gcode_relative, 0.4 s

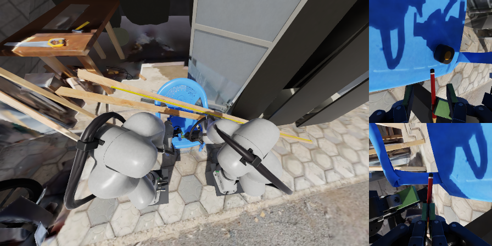R 328 15 117, 27 83 -48, -25 -42 -87, 6. L 356 43 113, 16 -61 -77, 23 -74 63, 53. Camera -14 77 1009, 47 -9 -88, -10 -99 5

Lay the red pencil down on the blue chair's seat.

T1 G91 G1 X0.0 Y0.0 Z0.0 A0.0 B0.0 C0.0 S0.0
T2 G91 G1 X2.0 Y-8.2 Z-9.7 A0.0 B0.0 C0.0 S53.3
